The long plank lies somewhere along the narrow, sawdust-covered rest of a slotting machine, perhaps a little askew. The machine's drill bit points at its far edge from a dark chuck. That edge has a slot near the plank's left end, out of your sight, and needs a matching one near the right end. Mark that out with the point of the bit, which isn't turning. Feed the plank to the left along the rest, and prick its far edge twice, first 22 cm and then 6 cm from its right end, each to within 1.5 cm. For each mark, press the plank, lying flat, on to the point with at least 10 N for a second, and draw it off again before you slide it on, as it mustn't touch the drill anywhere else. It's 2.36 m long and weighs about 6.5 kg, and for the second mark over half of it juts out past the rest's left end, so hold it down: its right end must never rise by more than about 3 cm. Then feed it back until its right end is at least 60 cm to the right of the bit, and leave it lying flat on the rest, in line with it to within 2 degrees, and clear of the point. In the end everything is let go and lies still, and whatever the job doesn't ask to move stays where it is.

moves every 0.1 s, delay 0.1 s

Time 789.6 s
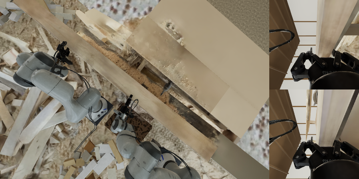C582 R498766275546501589500600499075e512660178 L342765401533502595500600498076e365659301

R502484500 L501484500
R502481500 L501481500
R501479500 L501479500
R501480500 L501480500
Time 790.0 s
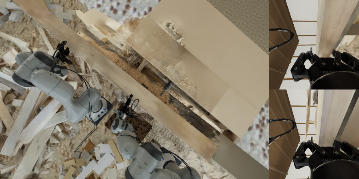C582 R498764275546502589499600498076e513658178 L342763401532503595499600497076e365657300

R501484500 L500484501
R500485501 L500486501503501498500
R499486501503500498500 L499486501503501498500
R499486502503499498500 L498486502503501499500
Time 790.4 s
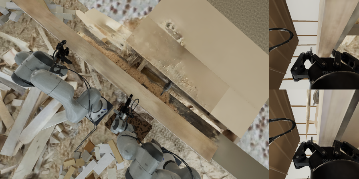C582 R498763275546502589499600498076e513657178 L342762401532503595500600497076e366656300

R498486503503499498500 L498486503503501499500
R497485504503499499500 L497486503503501499500
R496485505503499499500 L495486504503500499500
R495485506503498499500 L494485505503500499500
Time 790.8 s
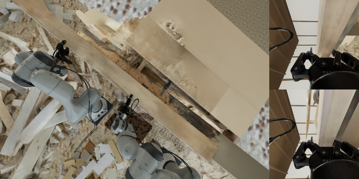C582 R498763275545502589500600498076e513657178 L342762401533503594500600496076e366656300

R493485507503497499500 L492485507503500499500
R492485509503496499500 L491485508503500500500
R491485509503497499500 L490485508504500500500
R492485509502497499500 L491485507504500500500
